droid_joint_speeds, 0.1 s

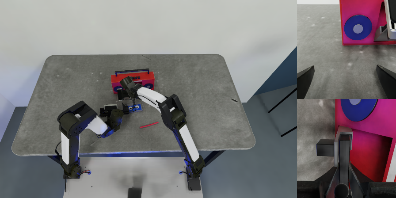R joints 42 132 104 -27 23 -64, 480 23 65, 64 5 -77, 76 11 64, 12. L joints -41 112 33 52 -45 -19, 377 131 51, 93 12 -35, 12 -99 -1, 87. Camera -199 -42 981, 56 -3 -83, -1 -100 3

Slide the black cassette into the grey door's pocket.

[0.00, 0.00, 0.00, 0.00, 0.00, 0.00, 1.00, 0.00, 0.00, 0.00, 0.00, 0.00, 0.00, 0.00]
